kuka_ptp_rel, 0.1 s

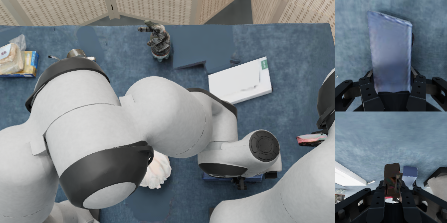R joints -7 17 -48 -137 33 102 -36, 255 -466 122, -3 71 -70, -100 -4 0, 16. L joints -45 29 -22 -131 26 155 -46, 176 -241 24, 0 0 -100, -100 -4 0, 53. Camera 11 -40 1017, 33 1 -94, 3 -100 0

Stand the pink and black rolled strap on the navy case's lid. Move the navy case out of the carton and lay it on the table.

R: GRIP(0.5)
L: GRIP(19.1)
